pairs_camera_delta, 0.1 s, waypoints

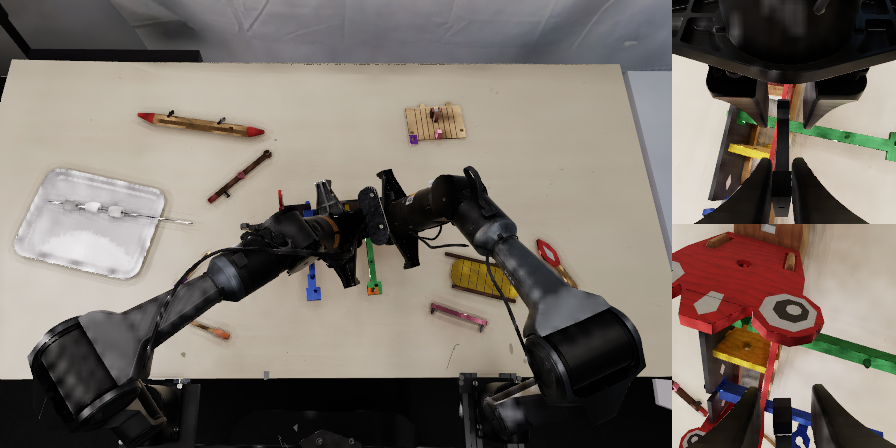R 72 4 858, -44 20 88, 27 96 -8, 27. L 30 10 799, 38 -5 92, 28 96 -6, 9. Camera 933, 2 -34 -94

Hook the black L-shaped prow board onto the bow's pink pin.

R: position x=-2 y=-2 z=-1 rotation rx=+0.6 ry=-0.6 rz=+0.1 grip=-1 | L: position x=+0 y=+0 z=-1 rotation rx=-0.2 ry=+0.1 rz=-0.4 grip=-9
